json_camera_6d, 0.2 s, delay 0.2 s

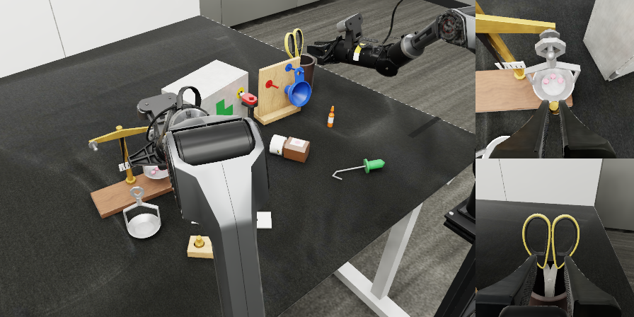R 218 -316 1202, -74 -31 60, 67 -48 57, 28. L -153 -4 889, -31 22 93, 88 -31 36, 8. Camera 685, -1 -77 -64
{"right": {"position": [0.218, -0.316, 1.202], "rotation": [-0.112, -0.820, -0.562, 0.666, -0.482, 0.570], "gripper": 0.028}, "left": {"position": [-0.153, -0.004, 0.889], "rotation": [-0.361, -0.927, 0.096, 0.881, -0.306, 0.361], "gripper": 0.008}}

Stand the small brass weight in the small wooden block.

{"right": {"position": [0.218, -0.316, 1.202], "rotation": [-0.112, -0.820, -0.562, 0.666, -0.481, 0.569], "gripper": 0.029}, "left": {"position": [-0.122, 0.012, 0.850], "rotation": [-0.341, -0.924, 0.173, 0.896, -0.265, 0.356], "gripper": 0.001}}
